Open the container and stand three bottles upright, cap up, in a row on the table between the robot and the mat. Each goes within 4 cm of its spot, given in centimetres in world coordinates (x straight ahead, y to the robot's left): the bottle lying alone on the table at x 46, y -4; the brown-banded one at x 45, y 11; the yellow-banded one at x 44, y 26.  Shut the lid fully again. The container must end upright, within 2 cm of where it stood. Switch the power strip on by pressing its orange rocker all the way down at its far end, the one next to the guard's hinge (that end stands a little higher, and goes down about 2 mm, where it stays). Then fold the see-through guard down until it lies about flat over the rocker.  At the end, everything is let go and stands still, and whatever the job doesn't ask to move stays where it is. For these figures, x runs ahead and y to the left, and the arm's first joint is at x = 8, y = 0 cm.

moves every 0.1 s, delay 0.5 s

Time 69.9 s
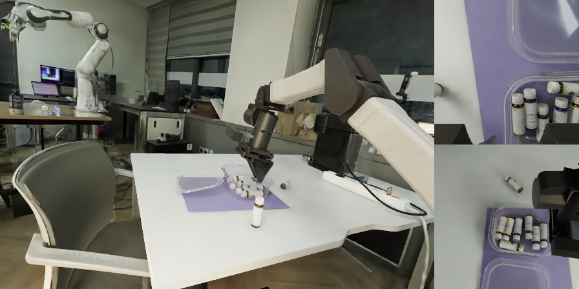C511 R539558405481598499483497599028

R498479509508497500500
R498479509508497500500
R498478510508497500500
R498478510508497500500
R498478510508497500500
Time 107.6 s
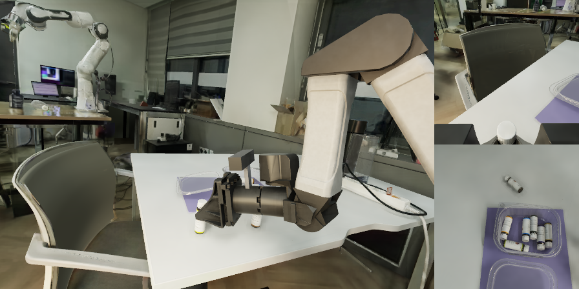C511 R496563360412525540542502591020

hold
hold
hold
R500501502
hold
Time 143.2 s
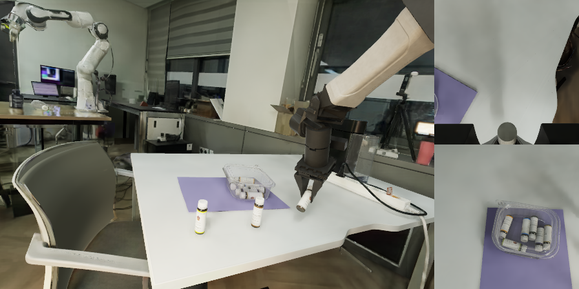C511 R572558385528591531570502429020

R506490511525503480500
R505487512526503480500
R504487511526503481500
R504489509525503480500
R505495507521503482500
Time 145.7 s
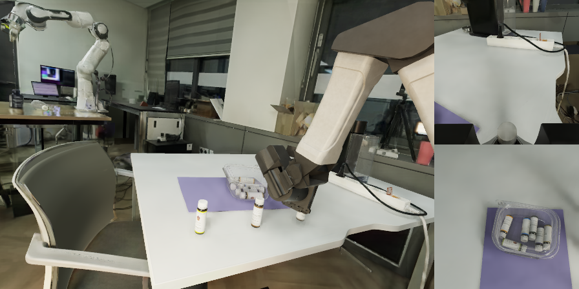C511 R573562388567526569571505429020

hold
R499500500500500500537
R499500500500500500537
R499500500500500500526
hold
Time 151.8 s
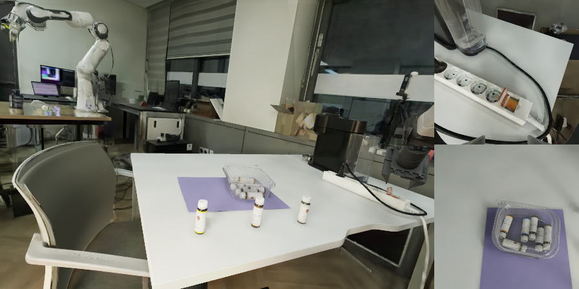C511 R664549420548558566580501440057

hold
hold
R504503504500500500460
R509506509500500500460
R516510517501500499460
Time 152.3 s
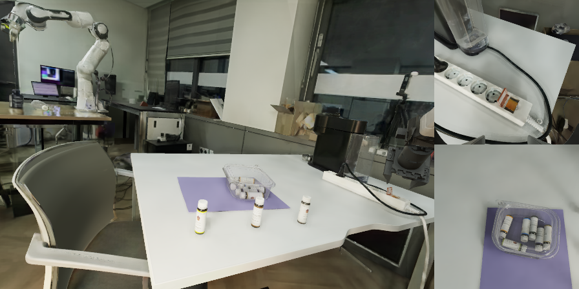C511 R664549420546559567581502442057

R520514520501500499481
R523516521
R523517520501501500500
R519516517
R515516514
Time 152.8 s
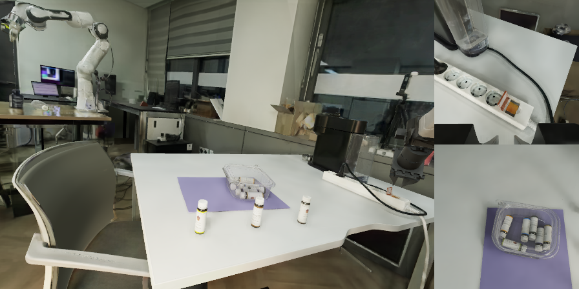C511 R666550422546558567582502442010

R509517509
R505517506
R501517502
R501515500
R499517496498500501500
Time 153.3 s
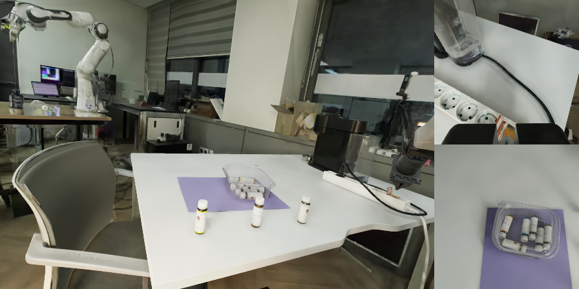C511 R675557431547556568581502442000

R497519493496500502500
R493530487493500504500
R489543480489500506500
R489543481489500506500
R489541481490500506500
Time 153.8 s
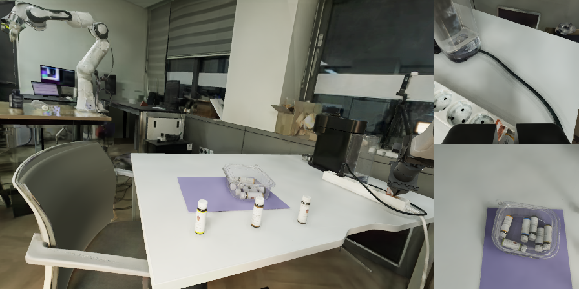C511 R676563433547558567581502442000

R489541481490500506500
R493528488494500504500
R497514495497500501500
R501495500501500499500
R504476506505500497500
R504464505506500496500
R504453505506500496500
R495446495506500497500
R488440486505500497500
R483437480505500497500
R486444487506500496500
R487461489505500497500
R487478489504500498500
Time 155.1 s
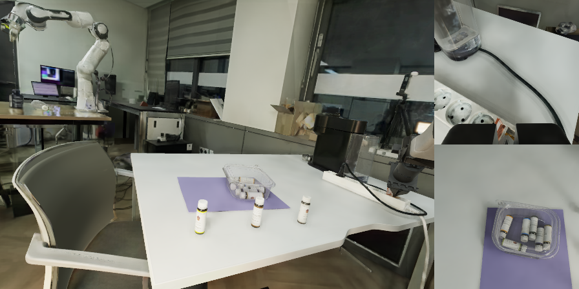C511 R676563433546558567581502442000

R487489487
R489487489503501498500
R492478494505501497500
R494468499507501496500
R496463501509501495500
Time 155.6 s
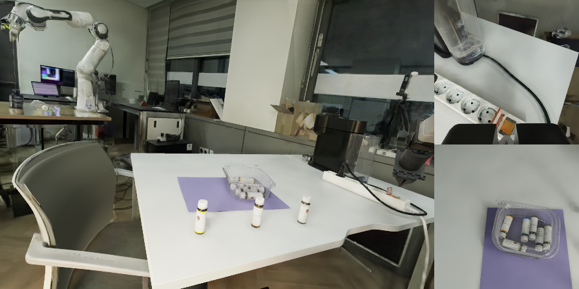C511 R672552427547557567581502442000

R496463502509501495500
R494467500508501495500
R495471501507501496500
R495472502507501496500
R497471504507501496500
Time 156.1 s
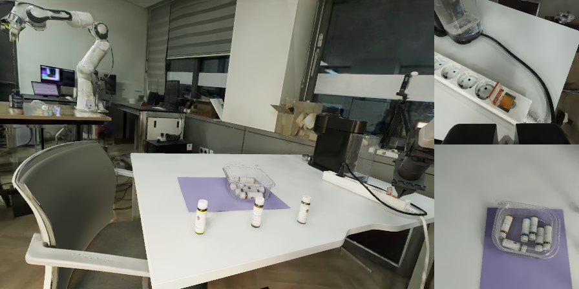C511 R668560420544563563581502442000

R497470505507501495500
R497470505507501495500
R497470505507501496500
R498471506507501496500
R502476505506501497500
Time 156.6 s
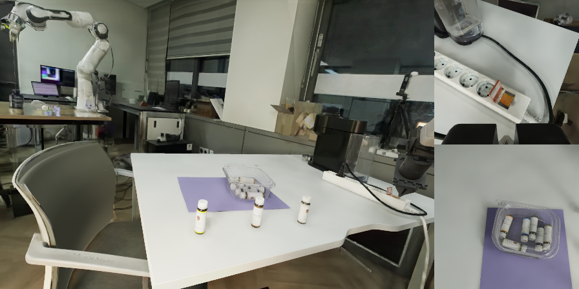C511 R667558419545562564581502442000

R503486502504502498500
R503499498
R501508495
R500511495497501502500
R500508496497501501500
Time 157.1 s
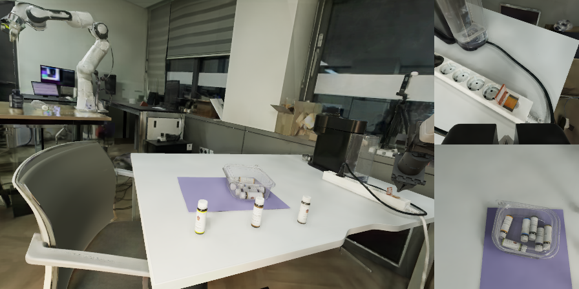C511 R666552420545558568582502443000

R500507497
R500507497
R500507498
R499507498
R499507498
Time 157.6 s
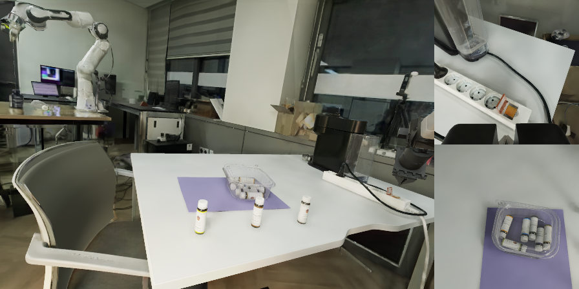C511 R666548421547555569582503442000

R499506499
R500505499
R500504500
R501503501
R501502501
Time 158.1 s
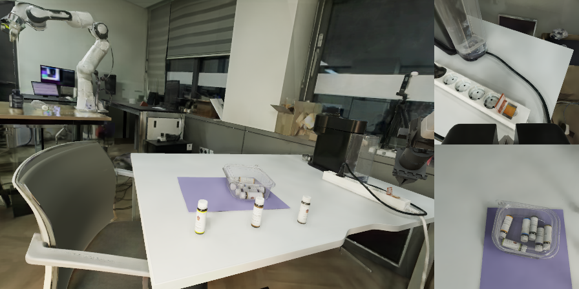C511 R666549421548555569581502442000

R501502501
R500502502
R500502502
R501501501
hold
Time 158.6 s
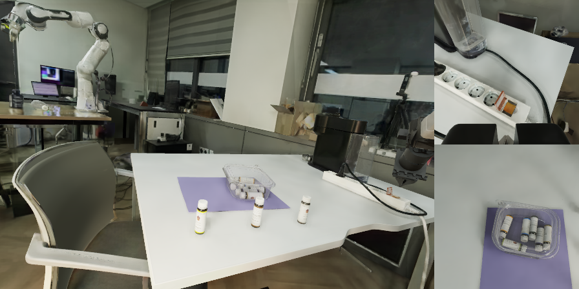C511 R666550420547556568581502442000

R501498502
R501498502
R501498502
hold
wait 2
R497502507
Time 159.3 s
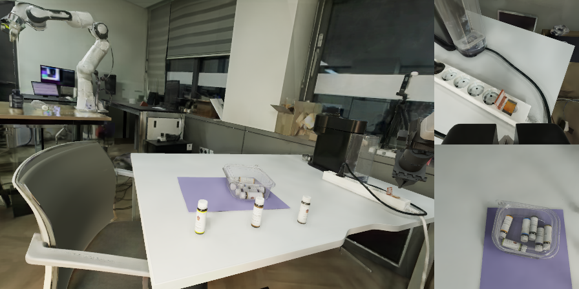C511 R666550420547557568581502442000

R494504514
R492507524
R488510531
R493513532
R499515527
R503513515499501502500
R505513509498502503500
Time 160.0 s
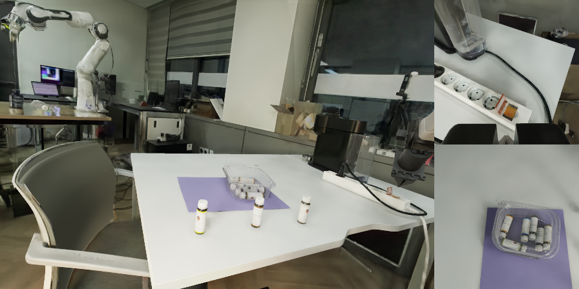C511 R667550423548556568581502442000

R505511506498502502500
R506509508
R505509505
R504509503
R504509502
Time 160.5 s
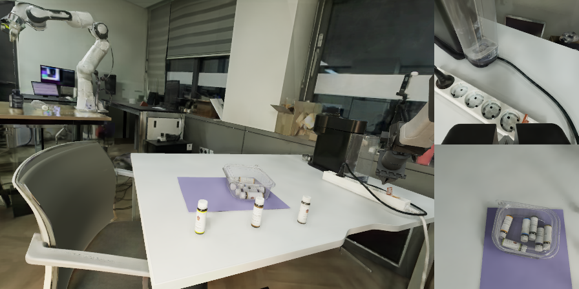C511 R665554436547555570583501444000

R505509502
R505509503
R505509502
R504507499
R502506497
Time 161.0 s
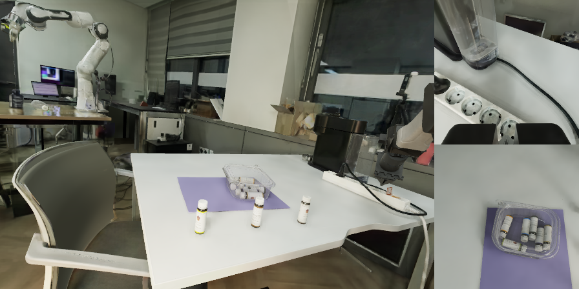C511 R667557440547555569582501443000

R502504496
R502503496
R502503497
R502503497
R503503497
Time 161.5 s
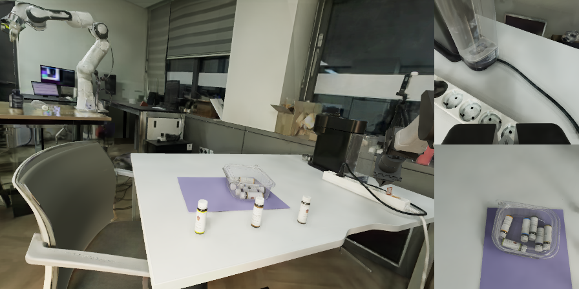C511 R668558442547555569582501443000

R503502497
R503502498
R502501499
hold
hold
hold
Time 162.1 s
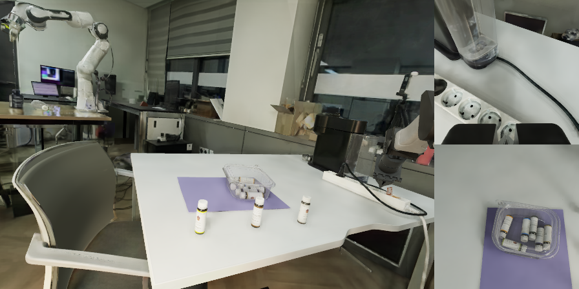C511 R668559442546556569582502443000

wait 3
R502500498
R506500496500501500500
R510501493500502501500
R513501491
R516503487499503501500
R517504485498503502500
R511507485496503502500
R505510485494502503500
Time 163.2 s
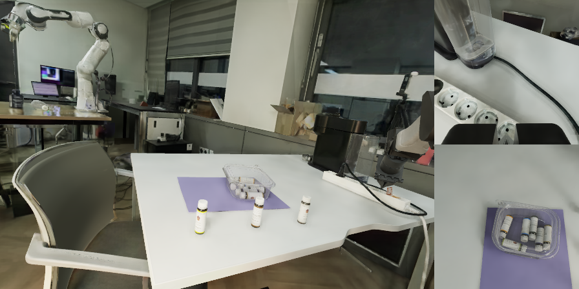C511 R670559441547556568581502442000

R496513486493500504500
R489515488492499505500
R488515489492499504500
R487514490493498504500
R490511493494499503500
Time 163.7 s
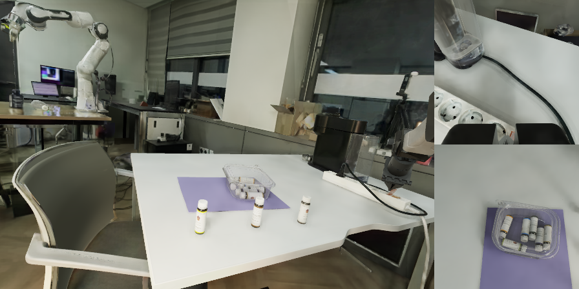C511 R675560437549558565579502439000

R492509494495499503500
R503499499501500500500
R514489505507501496500
R513469509510497494500
R512448511513494492500
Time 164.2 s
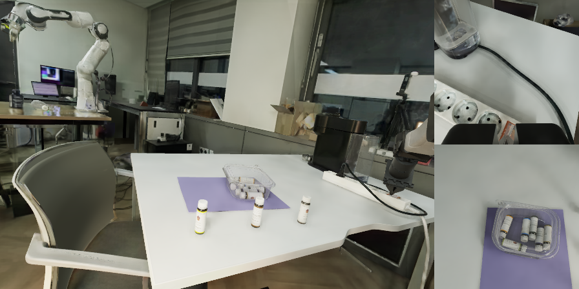C511 R674563434547563562579501438000

R501445498511494494500
R489442487509494495500
R480439482508494495500
R484438493510494494500
R487449498510495494500
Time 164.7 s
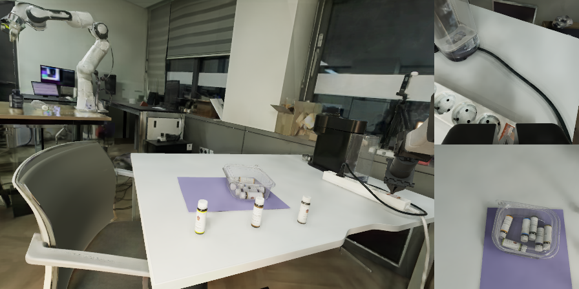C511 R675562435548561563578501438000

R487465499508495495500
R484479494505495497500
R485484493504495497500
R487481495505495497500
R489473499507495496500
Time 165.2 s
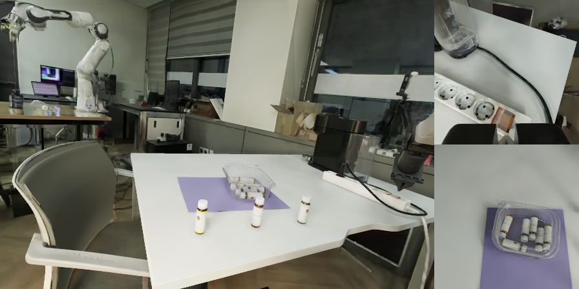C511 R673554426549560563578502438000

R491466503508495495500
R492463505509495495500
R491465504508495495500
R490468503508495496500
R491470504507495496500
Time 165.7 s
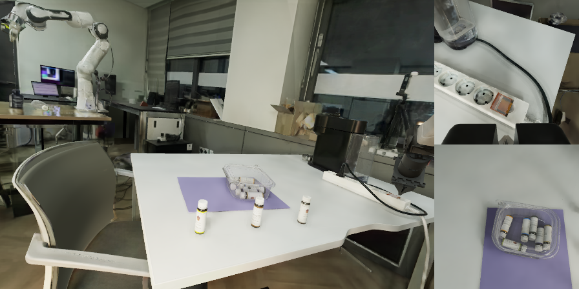C511 R669558421548563561578501438000

R492471506507495496500
R493469508507495496500
R493470508507495496500
R493470507507495496500
R493470507507495496500
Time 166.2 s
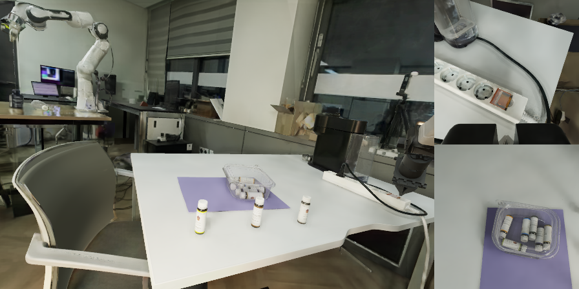C511 R668557419548562562578501438000

R494471508507496496500
R496475509506496497500
R498484506504498498500
R499497501
R499506497
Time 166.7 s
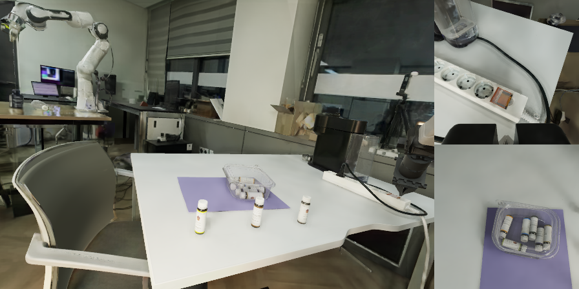C511 R667557418548562563579501438000

R499510496497500501500
R499508496
R500507497
R499507497
R499507497
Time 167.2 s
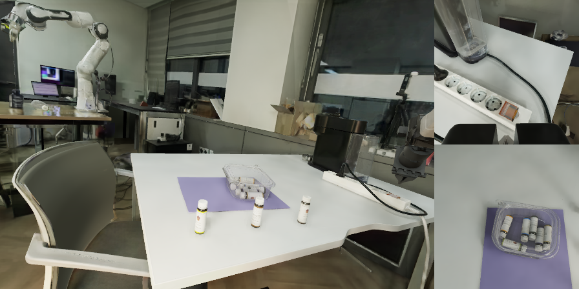C511 R666547422548554569581503442000

R499507497
R500506498
R499506498
R498492494500501500540
R496479490501501499540
R492469483502501499540
R490456479503501498540
R490448479505501497526
R490449478505501497515
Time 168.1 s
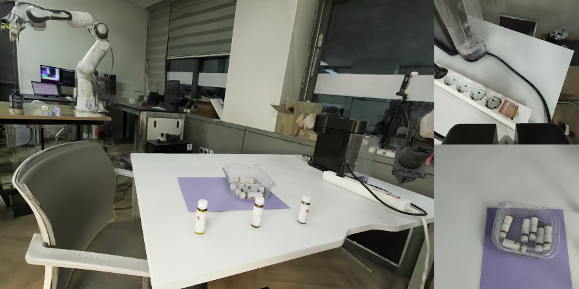C511 R666548421548555569581502442004

R492465482503501499500
R494482485
R496494488498501501500
R495500487497500502500
R495496488
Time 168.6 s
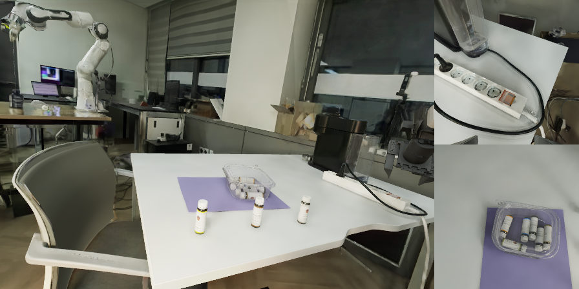C511 R662541413548556568581502442075

R496491489
R497486493
R499485496
R500486499
R500488499
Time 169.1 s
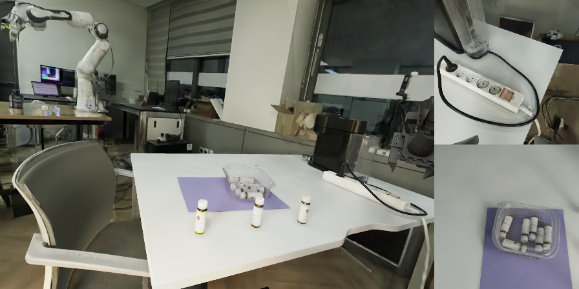C511 R659537409547556568581502442074

R500489500
R500489499
R500489500
R500492500
R500497500
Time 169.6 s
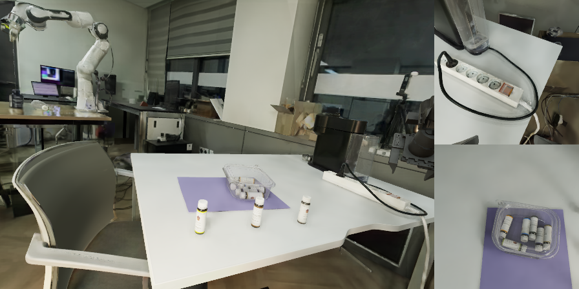C511 R657536407547557567581502442074

hold
R500502500
R500502500
R500502500
R500502500
R500502500
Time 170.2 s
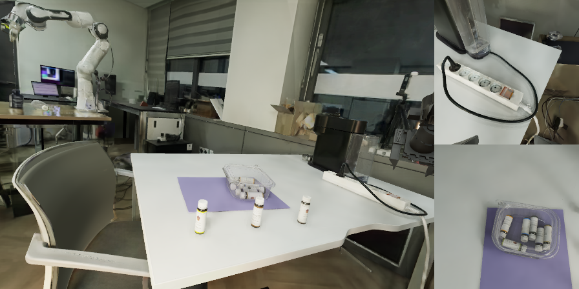C511 R657533407547555569582502442074

R500502500
R500502500
R501502500
hold
hold
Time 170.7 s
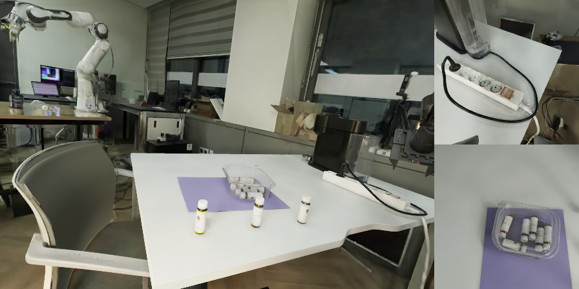C511 R657533407547555569582502442074

hold
hold
hold
hold
hold
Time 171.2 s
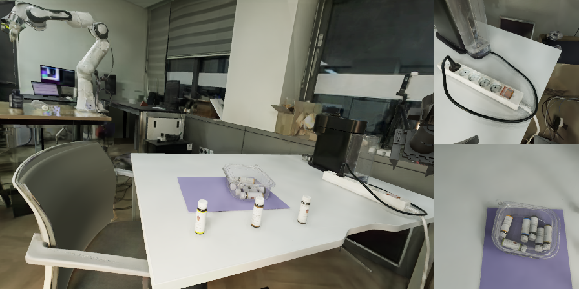C511 R657533407547555569582502442074

hold
hold
hold
hold
hold
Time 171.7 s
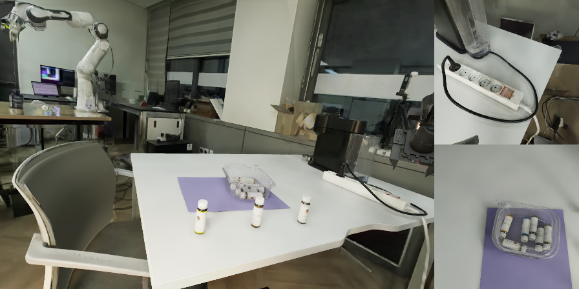C511 R657533407547555569582502442074

done
